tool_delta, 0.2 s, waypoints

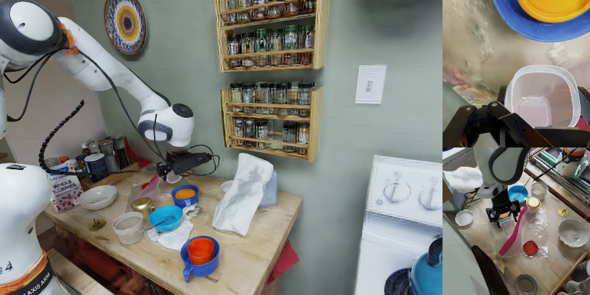R -241 461 898, -31 87 39, -78 0 -62, 76. Camera 546, -3 37 93, 100 8 0

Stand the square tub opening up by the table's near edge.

R498503497500500500461
